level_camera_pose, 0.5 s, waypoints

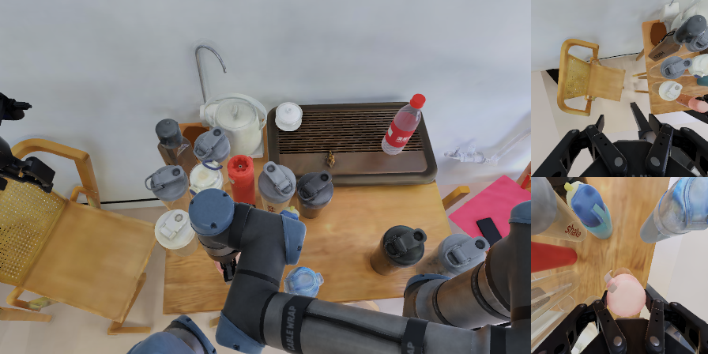R -87 862 218, 0 100 0, 24 -1 -97, 70. L -458 642 301, -1 100 0, 100 1 -7, 87. Camera 997, 0 89 45, 100 0 0
R478716305500600500524499403070 L386661325499600500600501493087

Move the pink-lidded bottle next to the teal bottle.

R486714318500600500559500419030
